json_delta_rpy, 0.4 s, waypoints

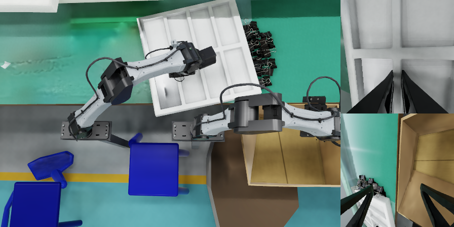R 65 -620 86, 52 -13 -85, -86 -6 -51, 98. L 251 -143 34, 30 27 -92, 21 -95 -21, 18. Camera -140 -198 1041, 20 8 -98, 2 -100 -7

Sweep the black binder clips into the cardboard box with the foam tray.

{"right": {"position": {"x": 20.2, "y": 29.4, "z": 17.1}, "rotation": {"roll": -7.1, "pitch": 8.8, "yaw": 21.0}, "grip": 0.87}, "left": {"position": {"x": 5.9, "y": -12.9, "z": 7.1}, "rotation": {"roll": -6.8, "pitch": -3.0, "yaw": 0.3}, "grip": 0.14}}
